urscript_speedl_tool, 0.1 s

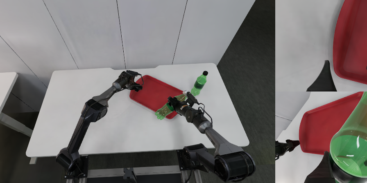R 199 804 434, -21 72 67, 72 58 -39, 60. L -57 906 619, 9 95 31, 96 1 -29, 66. Camera 987, -2 84 55, 100 2 0

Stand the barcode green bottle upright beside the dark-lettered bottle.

speedl(in_tool([0.067, 0.042, 0.001, -0.05, 0.29, -0.13]), a=5) # right
rq_move(203) # right
speedl(in_tool([0.000, 0.000, 0.000, 0.00, 0.00, 0.00]), a=5) # left
rq_move(87) # left
